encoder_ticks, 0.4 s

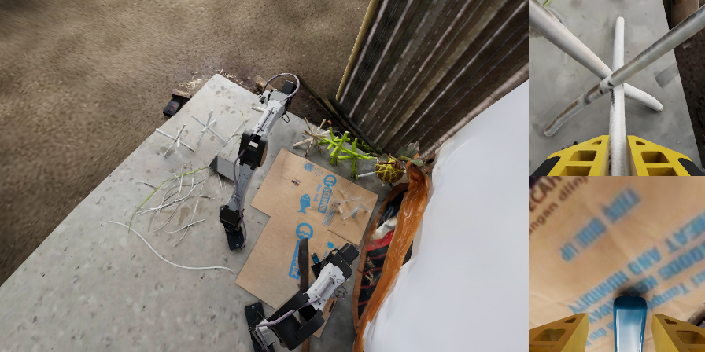R joints 23 107 70 -51 0 109, 307 -74 32, 2 2 -100, -100 -8 -2, 40. L joints 48 141 136 -65 -21 -66, 327 663 107, -5 48 -87, 89 42 18, 10. Camera 59 -73 1137, 12 38 -92, 96 -29 0
2311,3265,2841,1464,2048,3290,40,2595,3656,3597,1313,1812,1297,10

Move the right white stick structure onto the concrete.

2321,3286,2828,1472,2051,3300,40,2595,3656,3597,1313,1812,1297,0
